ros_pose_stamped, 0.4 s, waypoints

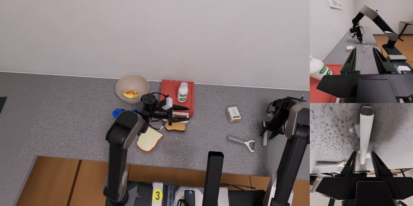R 348 -418 13, -26 7 -96, -26 -97 0, 42. L 328 46 233, 2 -100 -1, -100 -2 1, 50. Camera -102 147 1002, 53 5 -85, 8 -100 -1
right_pose: {position: {x: 0.3482, y: -0.4184, z: 0.0133}, orientation: {x: -0.982, y: 0.131, z: 0.134, w: 0.020}}
right_gripper: {position: 0.0419}
left_pose: {position: {x: 0.3279, y: 0.0457, z: 0.2331}, orientation: {x: 0.508, y: -0.497, z: 0.500, w: 0.496}}
left_gripper: {position: 0.0495}

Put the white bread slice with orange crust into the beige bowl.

right_pose: {position: {x: 0.3514, y: -0.4188, z: 0.0875}, orientation: {x: -0.987, y: 0.130, z: 0.095, w: 0.015}}
left_pose: {position: {x: 0.2952, y: 0.0868, z: 0.1911}, orientation: {x: 0.695, y: -0.389, z: 0.430, w: 0.425}}
left_gripper: {position: 0.0679}
